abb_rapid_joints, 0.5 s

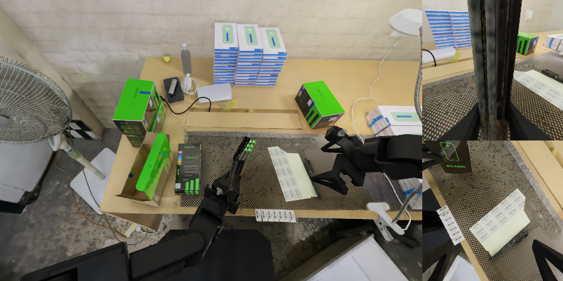R joints -40 73 81 -110 -53 12 29, 410 -275 182, 26 43 -87, 85 -53 0, 99. L joints 3 -16 -72 88 24 37 12, 403 -51 98, 84 -51 -18, -51 -86 4, 31. Torso joints 12. Base. Camera 217 23 647, 50 -1 -87, 0 -100 1
T_ROB_R: MoveAbsJ [-39.6,72.9,80.8,-110.4,-53.2,11.6,28.9], vmax, fine, tool0;
T_ROB_R: g_MoveTo 98.8;
T_ROB_L: MoveAbsJ [2.8,-15.6,-71.8,87.5,23.6,36.9,12.3], vmax, fine, tool0;
T_ROB_L: g_MoveTo 31.4;
Set_torso [11.5];
Set_base [0.0,0.0,0.0];

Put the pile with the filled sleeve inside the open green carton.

T_ROB_R: g_MoveTo 99.5;
T_ROB_L: MoveAbsJ [5.8,-31.5,-66.5,120.0,35.4,38.0,-19.1], vmax, fine, tool0;
T_ROB_L: g_MoveTo 20.6;
